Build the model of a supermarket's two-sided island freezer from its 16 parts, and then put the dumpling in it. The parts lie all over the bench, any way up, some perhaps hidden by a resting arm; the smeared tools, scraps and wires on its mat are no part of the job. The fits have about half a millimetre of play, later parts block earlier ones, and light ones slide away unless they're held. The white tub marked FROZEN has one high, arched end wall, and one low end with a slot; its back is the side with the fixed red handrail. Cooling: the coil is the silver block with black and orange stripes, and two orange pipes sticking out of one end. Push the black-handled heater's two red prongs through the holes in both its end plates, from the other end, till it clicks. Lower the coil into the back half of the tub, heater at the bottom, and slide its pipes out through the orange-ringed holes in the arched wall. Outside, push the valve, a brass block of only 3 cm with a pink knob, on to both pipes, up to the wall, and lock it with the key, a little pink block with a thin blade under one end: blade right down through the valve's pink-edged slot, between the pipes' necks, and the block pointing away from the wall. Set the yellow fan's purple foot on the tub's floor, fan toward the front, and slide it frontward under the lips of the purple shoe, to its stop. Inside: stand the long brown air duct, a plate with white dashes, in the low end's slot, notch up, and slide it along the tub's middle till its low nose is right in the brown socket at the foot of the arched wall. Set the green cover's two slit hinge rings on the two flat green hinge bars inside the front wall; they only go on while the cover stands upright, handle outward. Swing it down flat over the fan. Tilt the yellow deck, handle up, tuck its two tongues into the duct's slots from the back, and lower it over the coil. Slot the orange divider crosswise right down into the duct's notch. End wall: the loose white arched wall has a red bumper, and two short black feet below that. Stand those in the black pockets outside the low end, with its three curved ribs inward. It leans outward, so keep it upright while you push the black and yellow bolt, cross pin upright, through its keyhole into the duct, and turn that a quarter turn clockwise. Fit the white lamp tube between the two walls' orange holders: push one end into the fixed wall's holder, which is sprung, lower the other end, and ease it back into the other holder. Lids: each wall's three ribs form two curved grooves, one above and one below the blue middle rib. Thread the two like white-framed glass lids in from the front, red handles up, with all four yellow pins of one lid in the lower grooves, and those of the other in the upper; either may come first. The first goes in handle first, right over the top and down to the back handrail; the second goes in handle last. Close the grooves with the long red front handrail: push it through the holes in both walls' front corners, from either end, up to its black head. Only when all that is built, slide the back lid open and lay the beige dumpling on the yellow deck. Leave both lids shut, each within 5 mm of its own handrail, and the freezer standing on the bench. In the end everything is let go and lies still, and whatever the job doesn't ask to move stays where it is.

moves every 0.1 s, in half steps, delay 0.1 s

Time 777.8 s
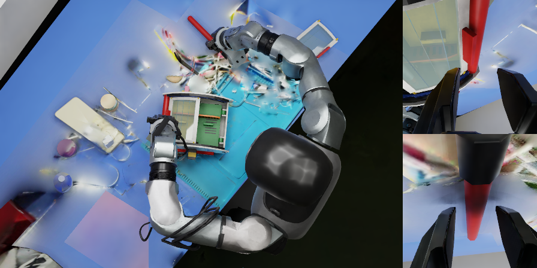C580 R516798382470588537420498440035e564738341 L479778315491586551401486507034e488719253

R486484504
R488486503
R488486503
R486484504
R489484505
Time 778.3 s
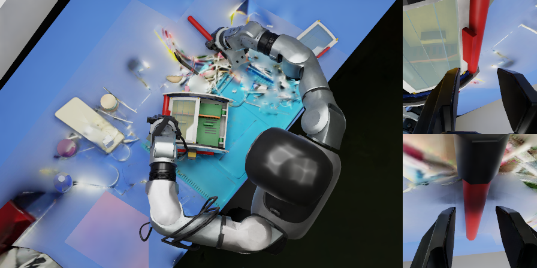C580 R516798381470588537420498440035e564738341 L479778315491586551401486507034e488719253

R489486505
R488486503
R489486505
R489486505
R491488504
R492490503502500503500
R495492503503500501500
R495492503
R493490504
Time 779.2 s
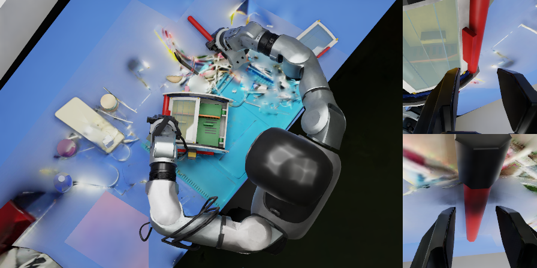C580 R517798381470588537420498440035e564738341 L479778315491586551401486507034e488719253

R492490503
R491488504
R489488502
R491488504
R491488504
R491488504
R491488504
R491488504
R491488504
R491488504
R491488504
R493490504
